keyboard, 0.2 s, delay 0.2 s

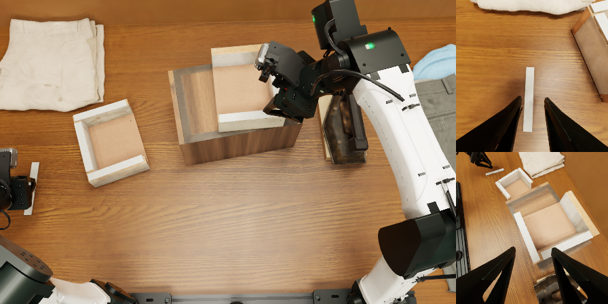R 82 643 349, -56 81 16, 31 2 95, 58. L -476 852 241, 0 84 55, 100 -2 3, 36. Camera 907, -1 94 35, 100 1 0

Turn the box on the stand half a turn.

R> a10 f17 s6 k2 q4 L> x1
